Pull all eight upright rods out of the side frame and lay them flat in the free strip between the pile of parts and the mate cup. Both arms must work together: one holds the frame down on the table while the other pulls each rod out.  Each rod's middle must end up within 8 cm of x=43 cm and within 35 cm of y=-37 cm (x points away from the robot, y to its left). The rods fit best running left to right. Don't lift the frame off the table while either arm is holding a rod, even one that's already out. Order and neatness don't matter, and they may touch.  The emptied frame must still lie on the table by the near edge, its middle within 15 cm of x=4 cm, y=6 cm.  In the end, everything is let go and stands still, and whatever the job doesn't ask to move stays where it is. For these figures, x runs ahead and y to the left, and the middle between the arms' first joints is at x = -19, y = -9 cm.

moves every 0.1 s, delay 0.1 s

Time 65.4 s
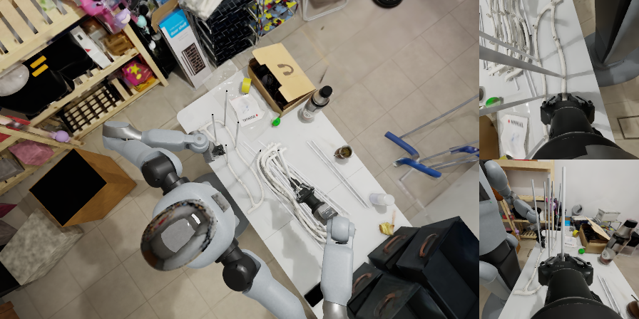C582 R561772268451556567578495562010e576700137 L481848305537593497414533461014e367753310

R535514505493501490492 L494505498
R535514505493502491492e509494517 L494505498
R535515505493502491492e509495517 L494505498
R533516505493501491492 L494505498
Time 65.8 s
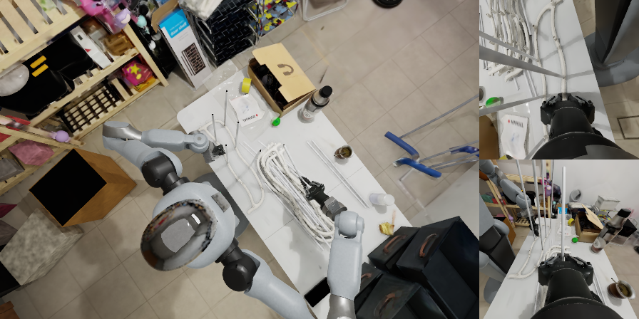C582 R575779270461569561579491561010e579697144 L481848305537593497414533461014e367753310

R533517506492501491492 L494505498
R533518506492502491492 L494505498
R533519505493502490492 L494505498
R532521504493502491492 L494505498
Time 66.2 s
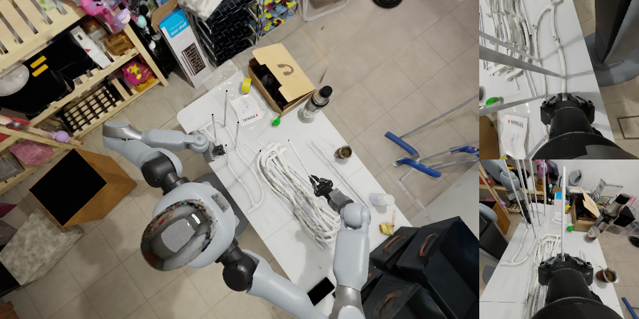C582 R588786272472580553578487561010e583693153 L481848305537593497414533461014e367753310

R531522504492502491492 L494505498
R531522504492502491492 L494505498
R529522504492501491492 L494505498
R530525504492501491492 L494505498
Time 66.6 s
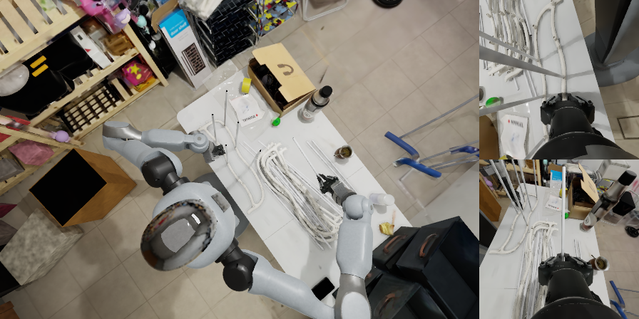C582 R600794273484588545578484560010e586691162 L481848305537593497414533461014e367753310

R528525504493502491492 L494505498
R528525503493502491492 L494505498
R527526503492501491492 L494505498
R527526504492501491492 L494505498
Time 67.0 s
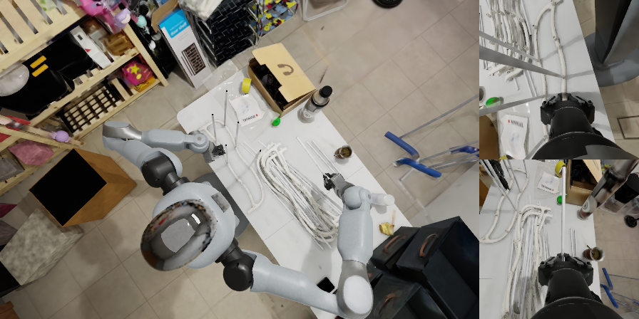C582 R611805274496594535577480561010e588691174 L481848305537593497414533461014e367753310

R525528504492502491492 L494505498
R524529503492502491492 L494505498
R523529503492501491492e504513529 L494505498
R523530503493501491492e503515529 L494505498
